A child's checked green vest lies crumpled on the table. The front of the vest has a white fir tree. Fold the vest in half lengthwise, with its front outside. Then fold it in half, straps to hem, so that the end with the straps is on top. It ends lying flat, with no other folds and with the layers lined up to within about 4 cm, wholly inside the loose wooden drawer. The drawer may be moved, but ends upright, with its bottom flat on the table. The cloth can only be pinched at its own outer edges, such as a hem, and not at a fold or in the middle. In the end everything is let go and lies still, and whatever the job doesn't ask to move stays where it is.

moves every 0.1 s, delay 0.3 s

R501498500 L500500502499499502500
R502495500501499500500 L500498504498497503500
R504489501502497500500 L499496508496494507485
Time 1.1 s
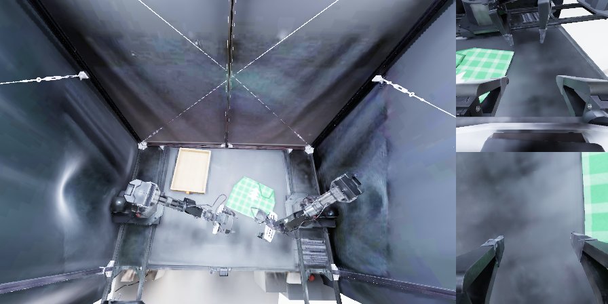C564 R549790276449586500540524589067 L520783281587544477526499597067

R506483501502495501500 L500491512494491509485
R506478500502495501495 L501485516493488511485
R506477498502495500495 L503482520492486511492
R506478497502494499500 L503482522491485511500
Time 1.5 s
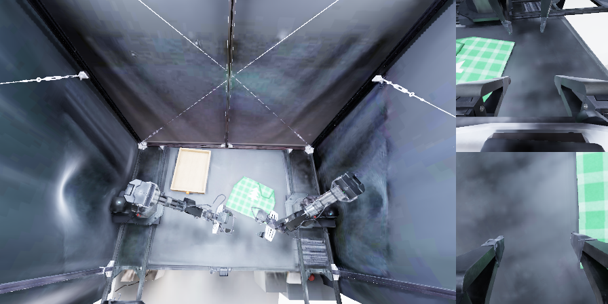C564 R551789278450587502539521590067 L518787282583551480522504598058

R507480497502494499500 L502484522491484511500
R507481498502494498500 L502485522492484511500
R507483498502494497500 L501485523494485511500
R506484498502494496500 L502486524495485511500
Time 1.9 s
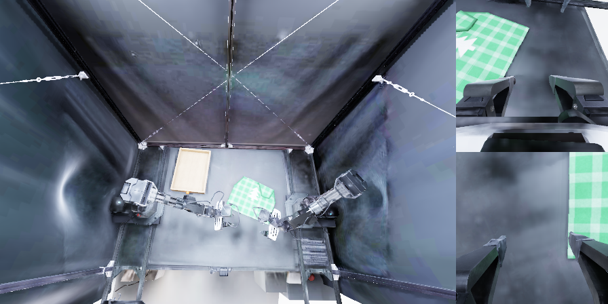C564 R554784279453588502534516593063 L516786288576564487503515599047

R506485498502495496500 L502486524493484511500
R506486498502495496500 L502488524493483511500
R505487498501494495500 L501492523493483511500
R505488499501494494500 L501496523493483511500
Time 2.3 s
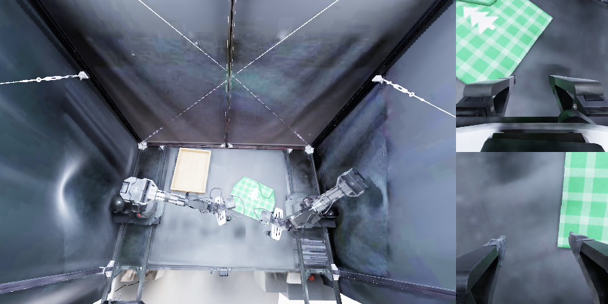C564 R558780279458591503528510595063 L515786296565576495481522596047

R505488500501495494500 L501498522494484512500
R505488500501496494500 L501498521494483512500
R505489499501496494500 L501498521494483512500
R505490500500495493500 L501498519494484512500
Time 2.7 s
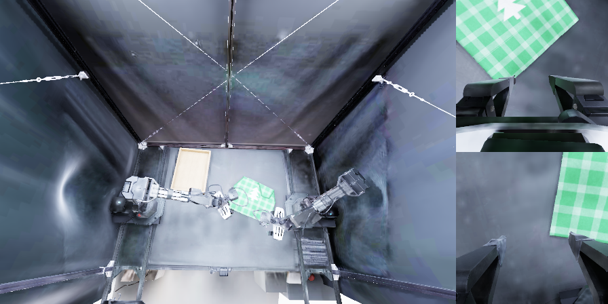C564 R561778280466594503522505598063 L514786303552585500458525587047

R505491500500495492500 L501499519494484512500
R505492500500496492500 L501500519495483513500
R505492500500495491500 L501500517495483513500
R505492499499495491500 L501500516495483513500
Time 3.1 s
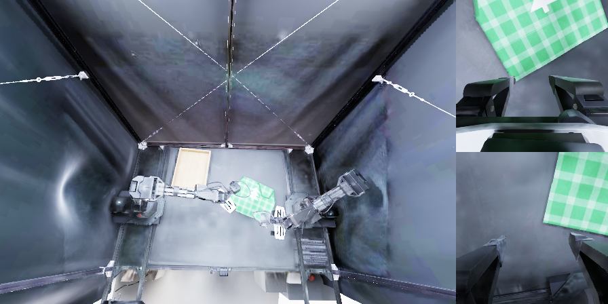C564 R564776280475597503516501599063 L513788310536593503438522575047

R505492500499496491500 L502500515495484513500
R506493500498495491500 L502501514496484513500
R506493499498495491500 L501503512496485513500
R503494499498497493500 L502503508497489509500
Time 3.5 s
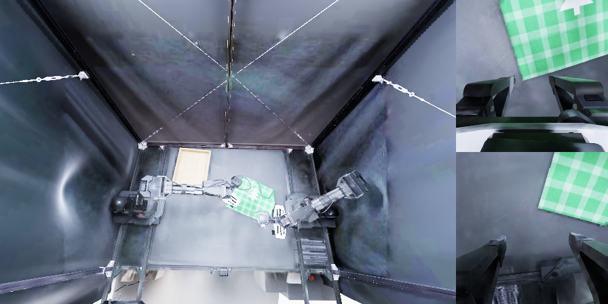C564 R567774281487599502509499600063 L512790315518598502420513559047

R501494498498498496500 L503503506498493505500
R499495498 L503501504499495502500
R498495498499499499500 L504500504500496501500
R498496498 L504497504500497500500
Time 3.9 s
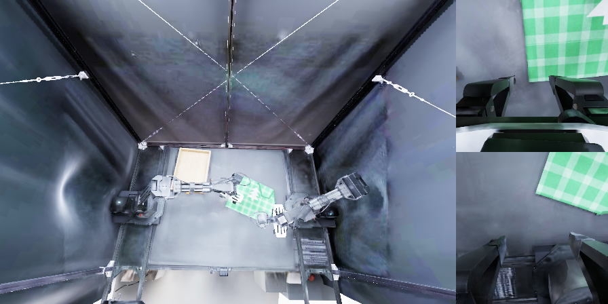C564 R570773282498600501504499600063 L511794318502600499411502546047

R497496498 L504497504
R497496498 L505498503
R497496497 L505499503
R498497498 L504497503
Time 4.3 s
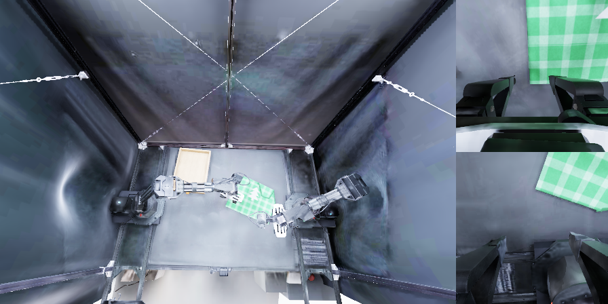C564 R571773282501600500503500600063 L511797319499600499410499543047

R498498499 L503496503
L502495503
L502495503
L502495503
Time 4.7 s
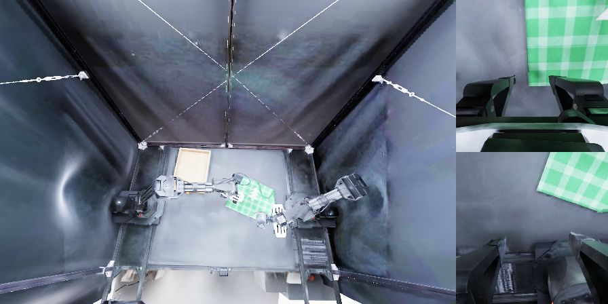C564 R570772281500600500503500600063 L511798319499600499409500542047

L502495502
L502495501
L502495500
L502496500
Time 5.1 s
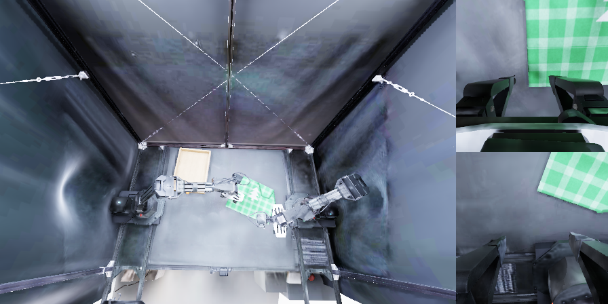C564 R570772281500600500503500600063 L511798319499600499409500542047

L502497500
L501497500
L501498500
L501500500
L500503500
L499505499
L498507499
L496510499
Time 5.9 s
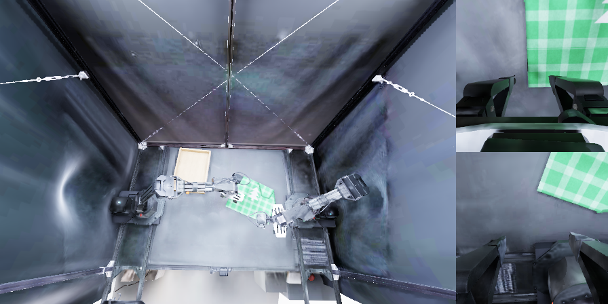C564 R570772281500600500503500600063 L512798320500600499409501541047

L494511498
L493513498
L494514498
L494514498
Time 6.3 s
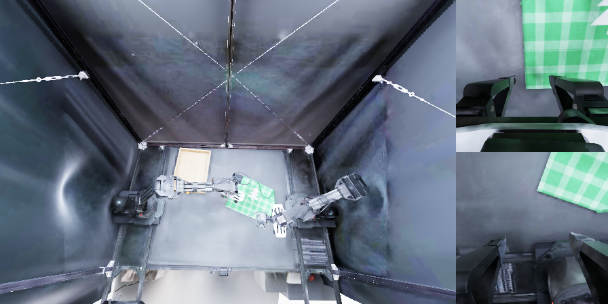C564 R570772281500600500503500600063 L513798320502600499409502541047

L494515498
L493517498500500503500
L494517498500500503500
L493518498500500504500
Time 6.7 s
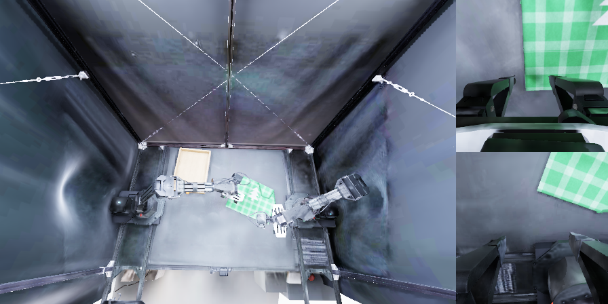C564 R570772281500600500503500600063 L513800320503600499409503541047

L493519498499500504500
L493518498499500503500
L493519498499500503500
L493519498500500503500
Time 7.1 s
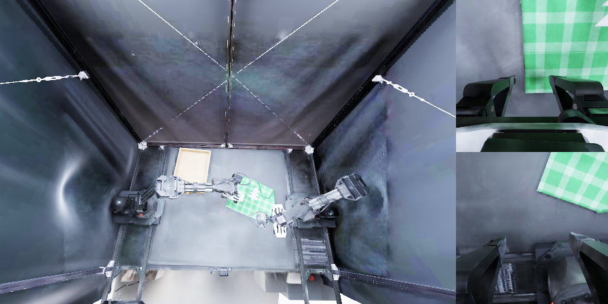C564 R570772281500600500503500600063 L513802320503600499409503541047

L493518498500500503500
L493518498500501503500
L493519497499501503500
L493518497499501504500
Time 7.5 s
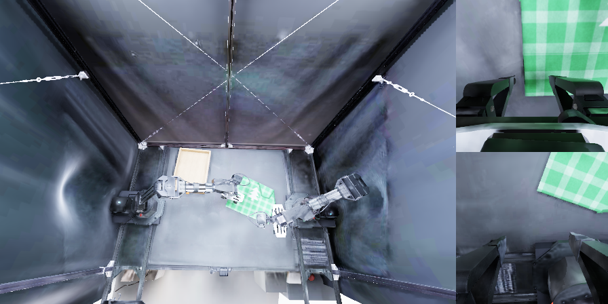C564 R570772281500600500503500600063 L513804320503600499409503541047

L493519497499501504500
L493519498499501503500
L494517498
L493517498500501503500
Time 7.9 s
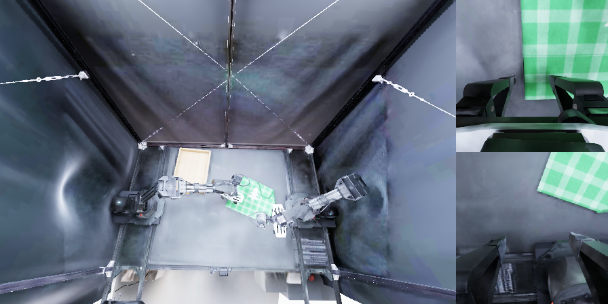C564 R570772281500600500503500600063 L513807320503600499409503541047

L492519498500501504500
L500500500500500500500
L500500500
hold
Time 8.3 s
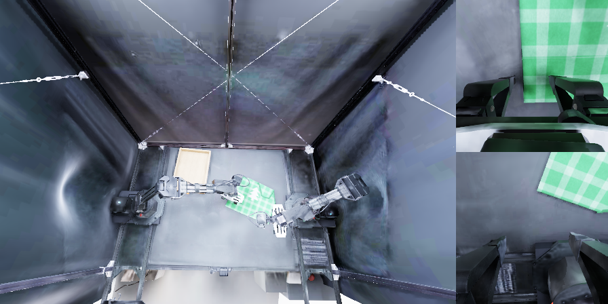C564 R570772281500600500503500600063 L513808320503600499409503540047

L499502499
L499500499
L499499499
L499499499500500501460
L499499499500500500460
L499499499500500500468
L500500499500500500486
L499500499500500500489
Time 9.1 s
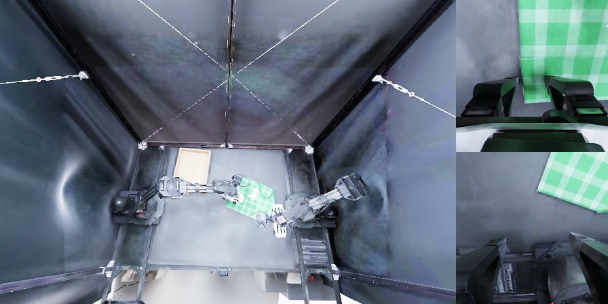C564 R570772281500600500503500600063 L513808320503600499409503540024

L499501499500500500489
L499500499500500500489
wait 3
L498501499
L496500498
L494499496
L487496492
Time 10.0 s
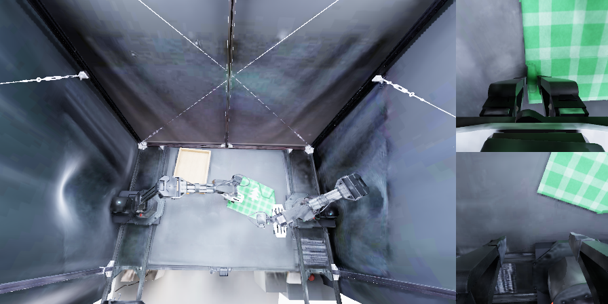C564 R570772281500600500503500600063 L513808320503600499408503540012

L482494487
L475495482500502500490
L470496478
L466499477500503500490
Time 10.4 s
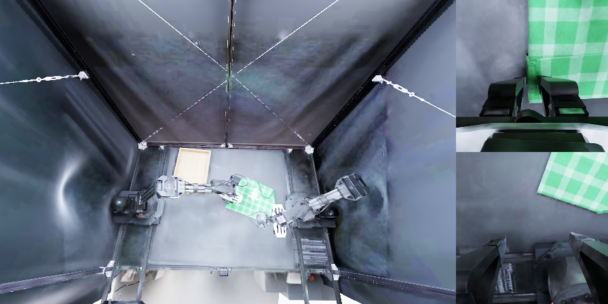C564 R570772281500600500503500600063 L510807319503600499408503539012

L464501477500503500490
L474502484
L474503483500503501490
L469504481
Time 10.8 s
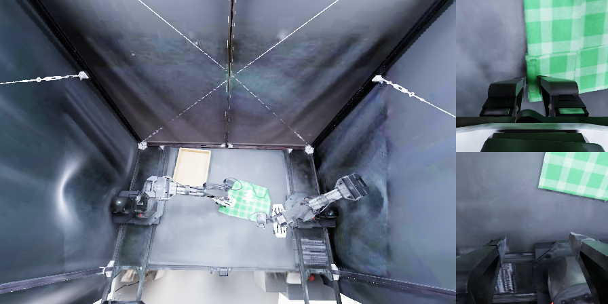C564 R570772281500600500503500600063 L500805312504600499409504541012

L475503485
L474503483500502501490
L469505481500503501490
L475505484
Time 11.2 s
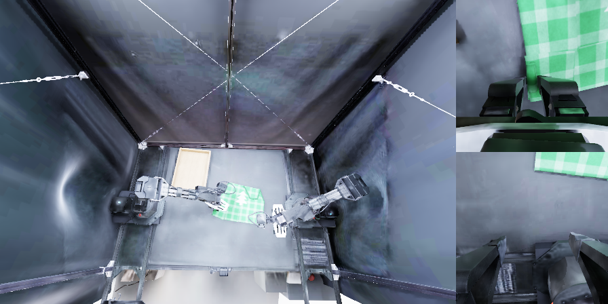C564 R570772281500600500503500600063 L490805307504600499410504543012

L473505483500503502490
L469505482
L474505485
L475506485500503502490
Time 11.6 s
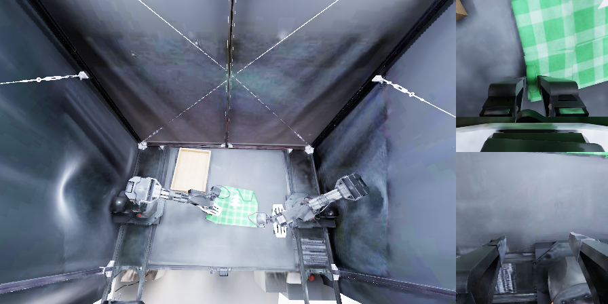C564 R570772281500600500503500600063 L482804302505600499411505545012

L477506487
L477506487
L480506489
L483506491501502502504
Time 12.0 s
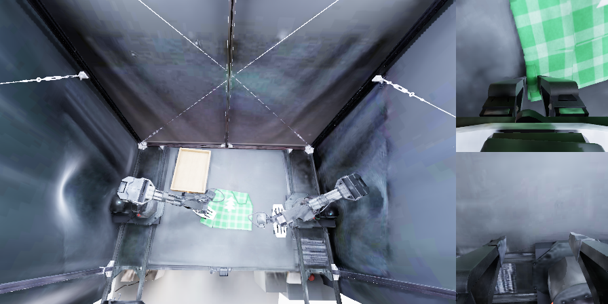C564 R570772281500600500503500600063 L474804297505600498411505546012

L486506493
L488506494
L488507495500502502490
L488507495
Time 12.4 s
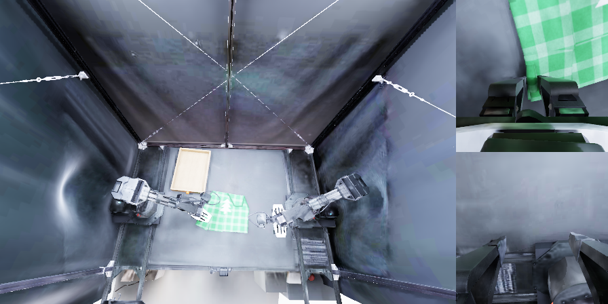C564 R570772281500600500503500600063 L468804293505600498412505546012

L489507495500501503504
L491507495501501503514
L492507496501501503508
L492507497501501503517
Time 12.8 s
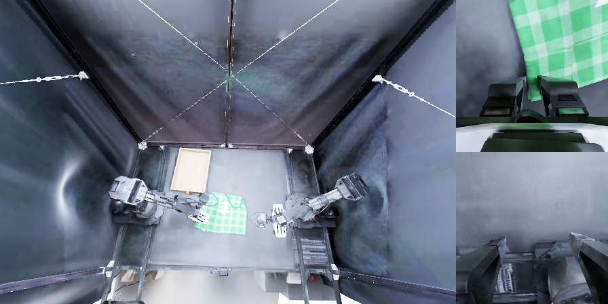C564 R570772281500600500503500600063 L465804292506600498412506548012

L494506499500501502512
L495507500500501502508
L496507500
L496507500501500503500
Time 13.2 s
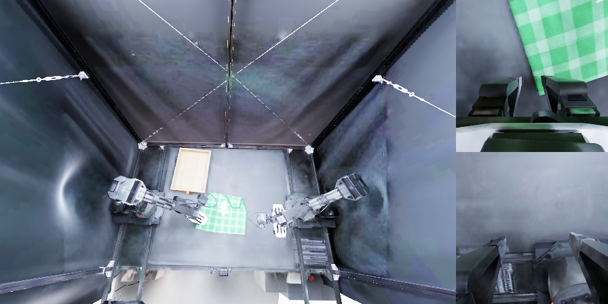C564 R570772281500600500503500600063 L464804291505600499412505548028

L496507500501500503500
L496506500
L498505500
L498503500
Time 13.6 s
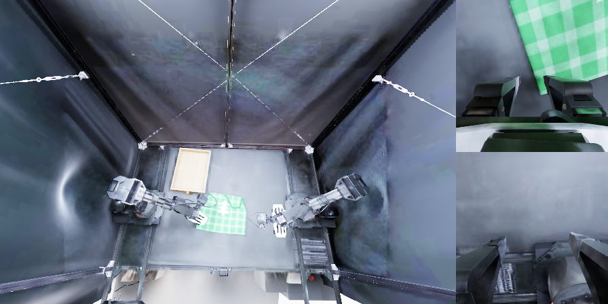C564 R570772281500600500503500600063 L464804291505600498412506548032

L499502500
hold
hold
hold
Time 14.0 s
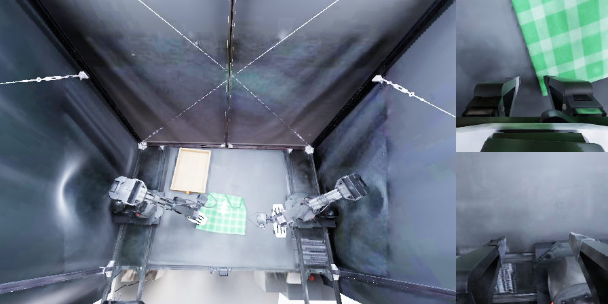C564 R570772281500600500503500600063 L463805291504600499412504548032

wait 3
L503494500
L505490501
L515481505
L527473508499499499500
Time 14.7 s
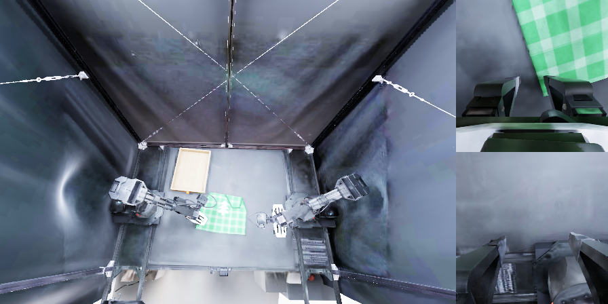C564 R570772281500600500503500600063 L463806291503600499412503548032

L537474513499497498500
L541480515499495499500
L541485516499495499500
L542489516499495499500
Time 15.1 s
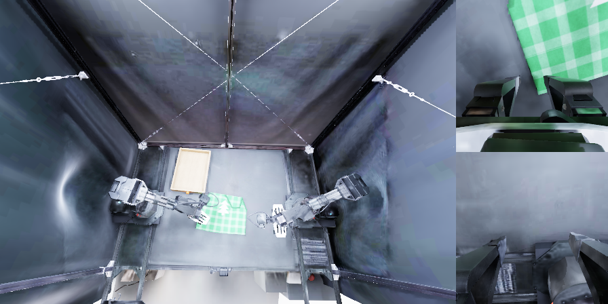C564 R570772281500600500503500600063 L467800292502600499412502548032

L543491516500495499500
L544492517500494499500
L534492512500496499500
L535492513499496499500
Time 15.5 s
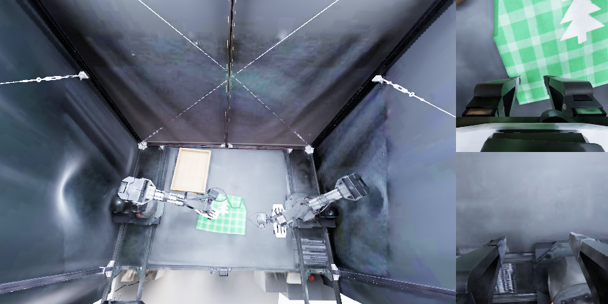C564 R570772281500600500503500600063 L480797297501600499409501542032

L539491515499495499500
L543490518499494498500
L534491515500496498500
L534491514500496498500
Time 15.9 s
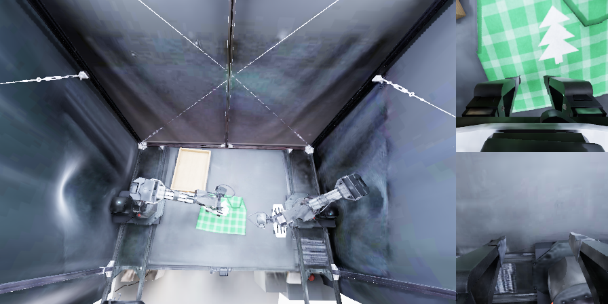C564 R570772281500600500503500600063 L491796301499600499407500537032

L539491514500496498500
L543491518500494498500
L531491514500496498500
L529493514500497498496
